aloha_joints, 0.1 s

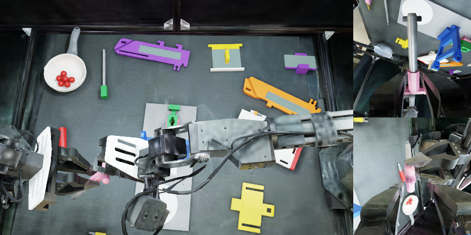R joints 5 12 -7 2 36 -83, -53 115 263, -9 74 -67, 8 68 73, 34. L joints -16 -33 45 9 35 140, -66 146 229, -11 -68 -73, 92 20 -32, 16. Camera -173 -23 868, 35 2 -94, 2 -100 -1
[-0.272, -0.575, 0.788, 0.150, 0.613, 2.443, 0.27, 0.079, 0.213, -0.121, 0.027, 0.624, -1.445, 0.58]

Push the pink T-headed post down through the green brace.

[-0.272, -0.575, 0.788, 0.150, 0.613, 2.443, 0.00, 0.078, 0.236, -0.121, 0.027, 0.628, -1.446, 0.59]
